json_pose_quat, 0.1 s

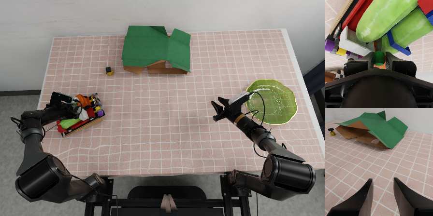R 334 -240 116, 79 46 -41, 50 -87 0, 30. L 335 397 122, 55 -23 -80, 38 93 -1, 20. Camera -6 1 915, 37 0 -93, -4 -100 -2
{"right": {"position": [0.334, -0.240, 0.116], "rotation": [0.142, -0.810, -0.216, -0.526], "gripper": 0.030}, "left": {"position": [0.335, 0.397, 0.122], "rotation": [0.309, 0.182, 0.931, -0.064], "gripper": 0.020}}

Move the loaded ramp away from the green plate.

{"left": {"position": [0.344, 0.420, 0.139], "rotation": [0.334, 0.189, 0.921, -0.069], "gripper": 0.000}}
